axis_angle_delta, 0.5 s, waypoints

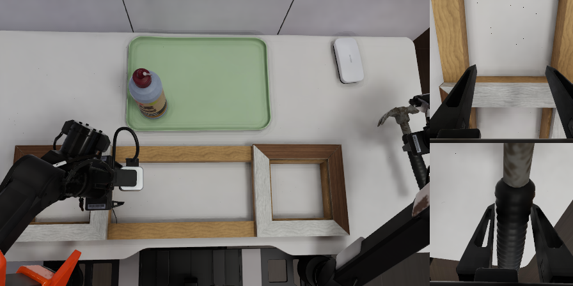R 308 -528 85, 0 1 -100, 20 -98 -1, 33. L 217 161 118, 0 -35 -94, -100 -1 0, 68. Camera 146 1 873, 21 -6 -98, -2 -100 6

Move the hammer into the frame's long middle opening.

right position: -1.0 4.7 0.0; rotation: 0.02 0.05 -1.00 9.9; gripper: 0.0
left position: -0.1 0.0 0.0; rotation: -0.06 0.38 0.92 0.5; gripper: 6.7
